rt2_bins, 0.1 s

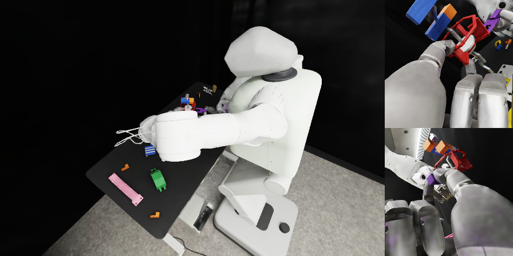R 288 45 320, 30 48 83, 50 -81 29, 9, tips -40 -86 193, -40 -103 193, -24 -79 96, -4 -83 91, 16 -88 80. L 368 135 347, -31 -93 18, 12 -22 -97, 30, tips -45 75 197, -45 115 197, -25 76 100, -5 79 94, 14 83 85. Camera -22 656 935, 36 -57 -74, -84 -54 0

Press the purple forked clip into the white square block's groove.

0 128 128 128 130 129 128 255 128 128 128 128 128 128 128 128 128 128 128 128 128 128 128 128 128 128 128 128 128 214 128 128 128 128 128 128 128 128 128 128 128 128 128 128 128
